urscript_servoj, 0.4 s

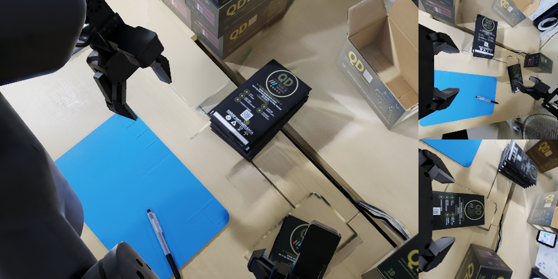R joints -16 -80 75 -122 -70 12 -27, 270 -276 58, 47 22 -86, 41 -91 0, 107. L joints 15 32 -30 -140 -41 55 -72, 252 87 151, 11 -52 -84, -98 -19 -1, 79. Camera 76 -283 1001, 23 27 -93, 77 -64 0
servoj([-0.2832, -1.3938, 1.3003, -2.1305, -1.2273, 0.2145, -0.4664]) # right
rq_move(0) # right
servoj([0.2652, 0.5560, -0.5184, -2.4469, -0.7072, 0.9662, -1.2635]) # left
rq_move(66) # left

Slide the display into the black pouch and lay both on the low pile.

servoj([-0.2810, -1.5064, 1.2991, -2.2472, -1.2513, 0.1999, -0.4807]) # right
rq_move(64) # left
